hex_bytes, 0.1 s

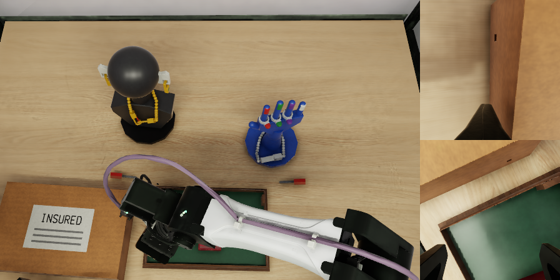R -94 788 151, -32 94 9, 44 6 90, 78. L -456 809 168, 25 96 10, 97 -24 -6, 0. Camera 871, 1 92 40, 100 -1 0

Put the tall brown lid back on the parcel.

8217E984381D81975124D7FD7FC7FE800800800FFF
